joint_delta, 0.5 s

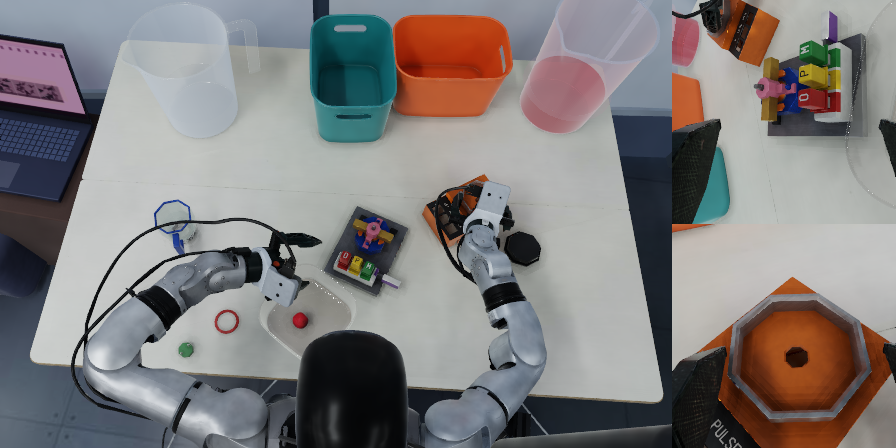R joints -60 -52 47 30 85 20 -32, 455 -259 83, 84 -22 -50, -26 -97 0, 81. L joints -76 85 -79 -14 -22 -25 -23, 281 68 156, 29 -80 -53, -64 25 -73, 80. Camera -16 21 990, 41 1 -91, 5 -100 1

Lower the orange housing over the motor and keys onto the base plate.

R479539515580474488545502 L500500500500500500500502
